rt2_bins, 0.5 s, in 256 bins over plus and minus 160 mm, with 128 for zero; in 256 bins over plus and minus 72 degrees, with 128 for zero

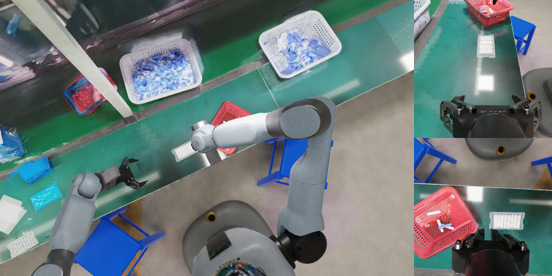R 448 -157 127, 18 -2 -98, 11 99 0, 14. L 499 123 50, -5 -57 -82, -100 9 0, 103. Camera 229 -44 1303, 19 -12 -98, -55 -84 0

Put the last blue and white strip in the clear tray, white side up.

0 127 127 130 128 128 128 218 128 128 128 128 128 128 0
